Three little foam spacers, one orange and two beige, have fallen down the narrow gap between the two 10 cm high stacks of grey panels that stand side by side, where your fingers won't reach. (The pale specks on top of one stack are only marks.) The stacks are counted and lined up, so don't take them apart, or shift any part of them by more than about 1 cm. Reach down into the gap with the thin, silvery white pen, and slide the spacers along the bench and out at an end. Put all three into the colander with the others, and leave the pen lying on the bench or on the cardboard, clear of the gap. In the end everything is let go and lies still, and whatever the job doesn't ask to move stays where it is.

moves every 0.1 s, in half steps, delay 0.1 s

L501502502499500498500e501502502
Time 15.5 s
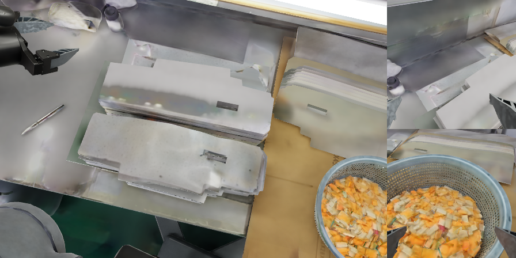C569 R609669248501558581600501498082e563599142 L437635349561556556569498428083e379612239

L504504511502504493500e499506511
L507510521502508487500e501510521
L507518532502510482500e501512534
L507524538504514480500e502514542
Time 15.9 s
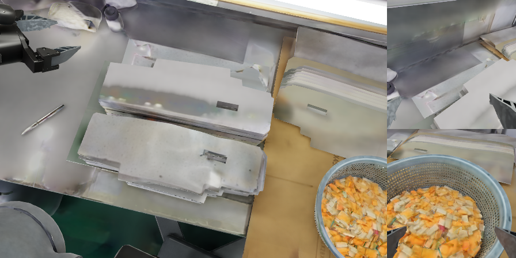C569 R609669248501558581600501498082e563599142 L439636351567551554566494425083e380613242

L503534539503516478500e504514549
L497544539506516481500e506512555
L489552536507518485500e507508557
L480560528508520491500e508502561
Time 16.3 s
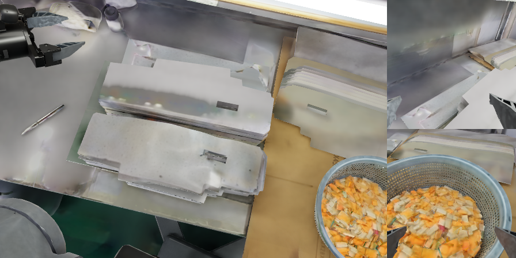C569 R609669248501558581600501498082e563599142 L439643359580537547554489417083e380616252

L466566524508518499500e508496561
L452568514509518508500e509492556
L440568504511518513500e507486552
L427564498510518518500e508482548
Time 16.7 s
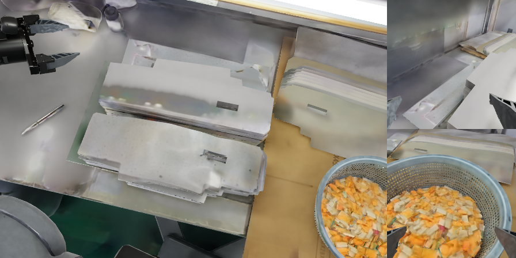C569 R609669248501558581600501498082e563599142 L432657362586535537541496409083e382615263

L416556491508516523500e507480544
L411546488508514525500e506478536
L414536483506512523500e504478530
L423526484505510521500e503480522
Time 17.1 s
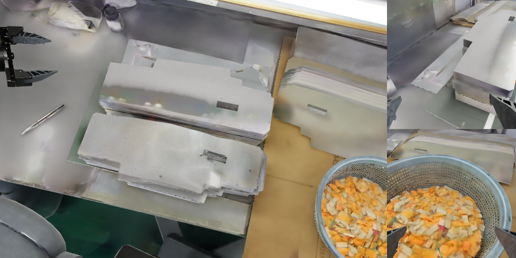C569 R609669248501558581600501498082e563599142 L415668358584545529529507404083e383611271

L439516487504508518500e503486516
L462508494501504510500e501490510
L485500499e499494504
L496498501
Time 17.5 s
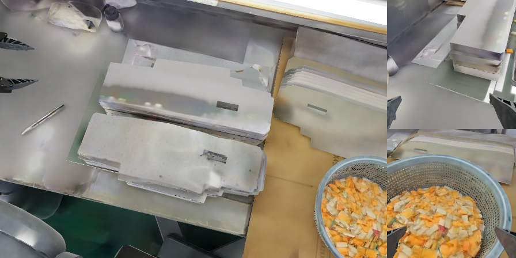C569 R609669248501558581600501498082e563599142 L405671356581553526523512403083e384609274

hold
hold
hold
hold
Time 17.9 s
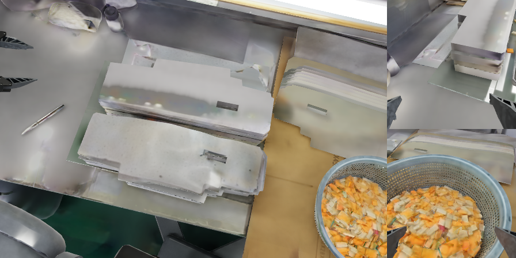C569 R609669248501558581600501498082e563599142 L405671356581553526523512403083e384609274

L499504498e499496498
L500508500501500504500e500496500
L500514506503502509500e501498502
L504520507502504512500e502500506
L505526509503506514500e503500509
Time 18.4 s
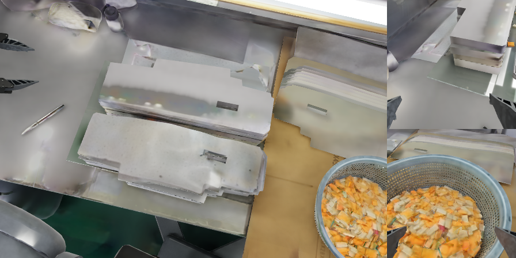C569 R609669248501558581600501498082e563599142 L404674357578557525522514403083e384608275

L504532511504508518500e506500511
L503534516507510521500e506498513
L505532520510512522500e505496513
L503534520511514526500e505496513
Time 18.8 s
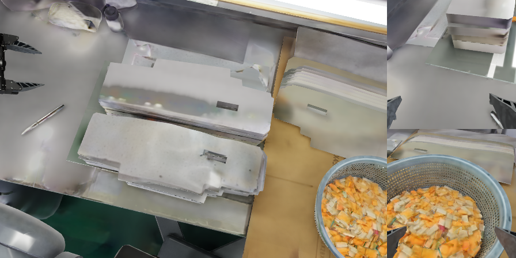C569 R609669248501558581600501498082e563599142 L404681359571567523513519403083e385608277

L500532523512516528500e505494513
L500528525514518529500e505494515
L498524530517520530500e505492515
L498520532519524531500e505490515
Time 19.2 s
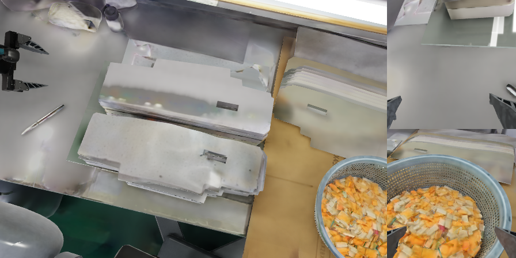C569 R609669248501558581600501498082e563599142 L403689364557579522496529404083e386608280

L499514534521526531500e505488515
L500508536523530530500e505488515
L500504536523532530500e506486517
L502496535522534528500e505484515
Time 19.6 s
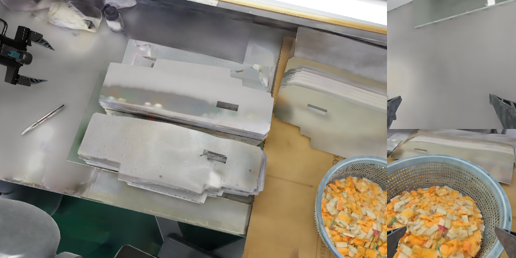C569 R609669248501558581600501498082e563599142 L402693371541588526469540414083e388606283

L503492533522536526500e505482515
L505488532522538526500e505482513
L505486528519540525500e504482511
L508484523519540523500e503480509
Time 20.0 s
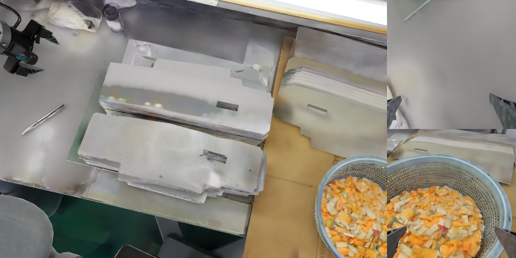C569 R609669248501558581600501498082e563599142 L401692377530590530442542430083e389603286

L508484516516542522500e502480506
L509484508513542521500e499480504
L507486502511540520500e499480503
L506490494506540517500e499480503
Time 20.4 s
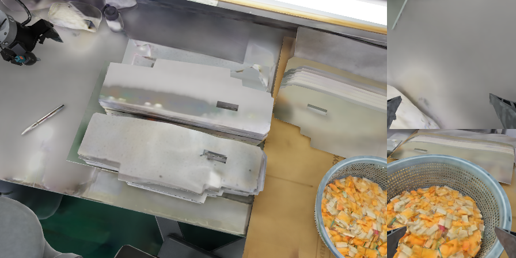C569 R609669248501558581600501498082e563599142 L403689381523592533415536461083e389599287

L504492486503538516500e499482503
L500494481501538516500e497482499
L498498475499536515500e497482497
L495500472496532514500e497484497
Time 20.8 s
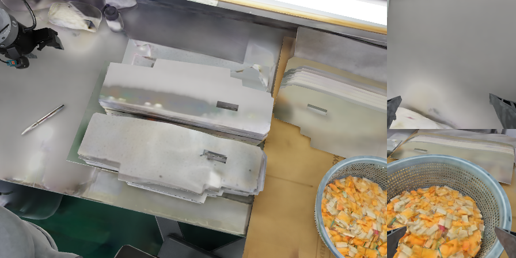C569 R609669248501558581600501498082e563599142 L403688378520593529404525486083e389595288

L491502467494530513500e496486495
L488502466493526511500e496488495
L486504465491522511500e496488495
L486504465491522510500e496490495
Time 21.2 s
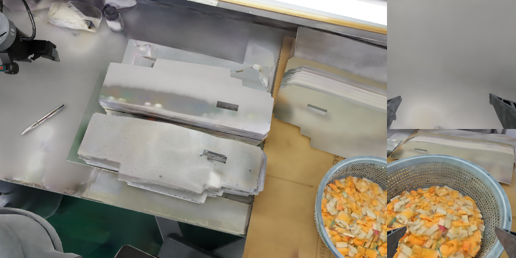C569 R609669248501558581600501498082e563599142 L400689371515597521401514510083e388592287

L488504466492520507500e496492495
L486506467492514507500e496492493
L487506468492512507500e496494495
L489504474494510506500e497496497
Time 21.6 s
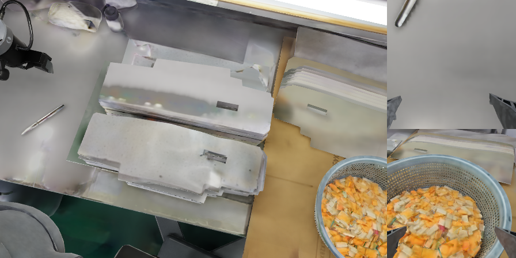C569 R609669248501558581600501498082e563599142 L397690365511599513403508523083e388591286

L492504477493508504500e499498496
L496502482494506502500e499500498
L499502490e499500498
L500502494e500500500
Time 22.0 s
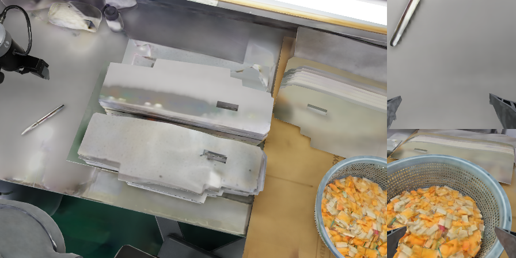C569 R609669248501558581600501498082e563599142 L395690362508599510404505528083e388590285

L500504494
L502502495
L502502495
L501502496
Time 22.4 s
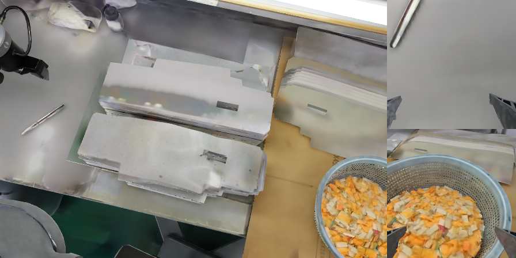C569 R609669248501558581600501498082e563599142 L395690361508599509404505528083e387590285

hold
hold
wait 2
L501504496496502501500e504498507
L500514487491504503500e513492519
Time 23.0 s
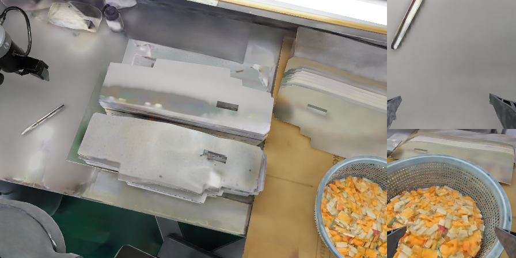C569 R609669248501558581600501498082e563599142 L395691361508599508404506528083e388590286

L496524476484510508500e525484536
L491532463475514513500e538482550
L485536457470516519500e556482563
L480534454465520522500e572486573
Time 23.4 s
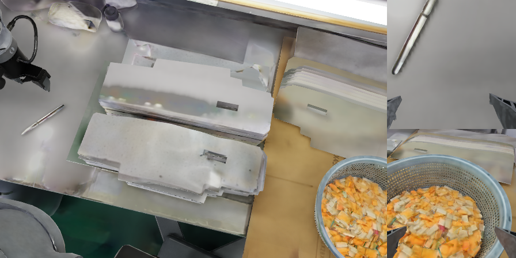C569 R609669248501558581600501498082e563599142 L395696354504600494406505533083e394587293

L476526453462522526500e585496576
L476518462463524528500e598506576
L485510474465524527500e611518570
L497502486465526529500e619532563
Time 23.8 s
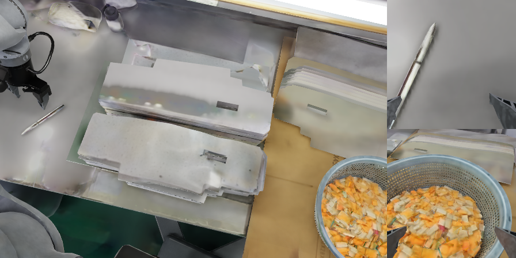C569 R609669248501558581600501498082e563599142 L392701345486594469411502545083e411587307

L512498498468530530500e623542549
L530498509473532526500e622548536
L546500512476532523500e617552521
L558504514479530520500e607554510
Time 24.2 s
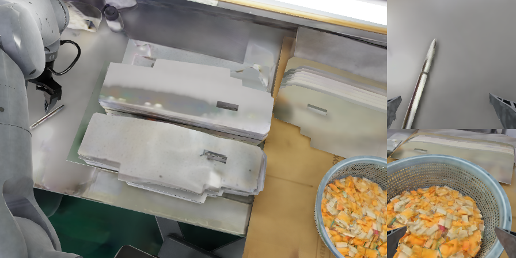C569 R609669248501558581600501498082e563599142 L396700344463581454421498561083e435595317

L567508511482528515500e593552500
L562510508485524512500e576544493
L553510505490518508500e556534491
L532508502495512504500e534518495
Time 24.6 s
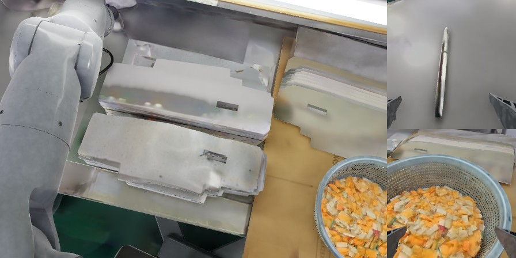C569 R609669248501558581600501498082e563599142 L409701346448571453432500573083e452604317

L515504501497506503500e514506497
L502500499
L502504499
hold
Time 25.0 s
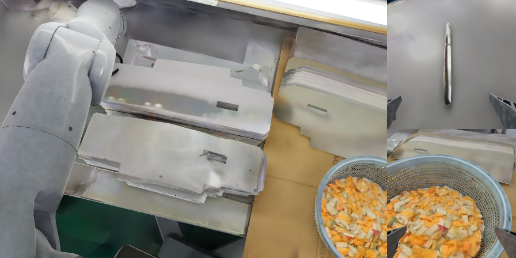C569 R609669248501558581600501498082e563599142 L412702346445569453435500576083e455606316

hold
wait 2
L499504498500502500460
L497506497500502500460
L496508495498500501460
